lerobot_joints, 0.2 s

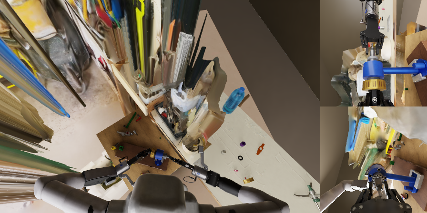R joints 19 67 -78 -106 117 2 43, 285 -49 99, 36 93 2, 15 -4 -99, 26. L joints -45 67 110 -107 41 7 47, 318 85 98, 59 -81 -1, -1 0 -100, 24. Camera 37 12 1202, 47 2 -88, 5 -100 1
{"right_j1.pos": 19.0, "right_j2.pos": 67.3, "right_j3.pos": -77.7, "right_j4.pos": -106.4, "right_j5.pos": 116.6, "right_j6.pos": 2.5, "right_j7.pos": 42.5, "right_grip.pos": 38, "left_j1.pos": -44.6, "left_j2.pos": 67.5, "left_j3.pos": 110.0, "left_j4.pos": -107.1, "left_j5.pos": 41.0, "left_j6.pos": 7.1, "left_j7.pos": 47.2, "left_grip.pos": 34}

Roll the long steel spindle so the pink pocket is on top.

{"right_j1.pos": 21.5, "right_j2.pos": 67.3, "right_j3.pos": -77.4, "right_j4.pos": -103.6, "right_j5.pos": 113.3, "right_j6.pos": 6.8, "right_j7.pos": 44.7, "right_grip.pos": 36, "left_j1.pos": -44.6, "left_j2.pos": 67.5, "left_j3.pos": 110.0, "left_j4.pos": -107.2, "left_j5.pos": 41.0, "left_j6.pos": 7.1, "left_j7.pos": 47.2, "left_grip.pos": 0}
